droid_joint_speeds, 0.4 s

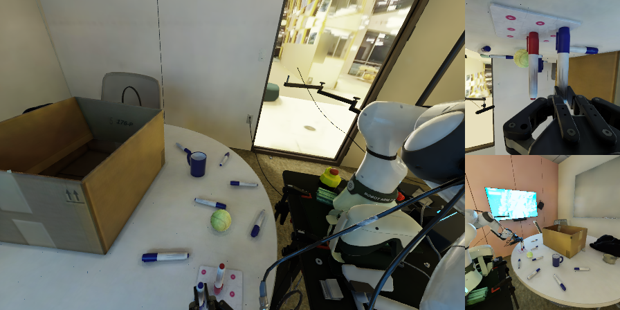R joints 75 71 -24 -69 -35 85 135, 471 362 107, 40 -89 -23, 91 41 -1, 17. Camera 445 532 553, 4 -85 -53, -98 -13 14

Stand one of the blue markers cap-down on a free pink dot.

[0.00, 0.02, 0.00, 0.03, 0.00, -0.01, 0.00, 0.95]
